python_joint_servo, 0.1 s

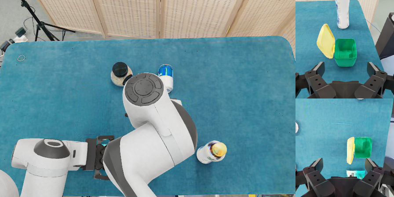R joints 17 -4 18 -137 2 133 73, 401 26 218, 0 0 -100, -100 -9 0, 85. L joints -9 -1 13 -163 -78 125 114, 315 118 108, 6 -80 -60, -100 -7 -1, 85. Camera 256 1 884, 35 5 -94, 7 -100 -3
right.servo_j([0.298, -0.072, 0.308, -2.383, 0.027, 2.314, 1.279])
right.gripper.move(0.085)
left.servo_j([-0.157, -0.011, 0.225, -2.850, -1.357, 2.188, 1.991])
left.gripper.move(0.085)

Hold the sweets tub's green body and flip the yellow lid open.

right.servo_j([0.298, -0.072, 0.308, -2.383, 0.024, 2.314, 1.283])
left.servo_j([-0.157, 0.001, 0.224, -2.844, -1.359, 2.187, 1.993])
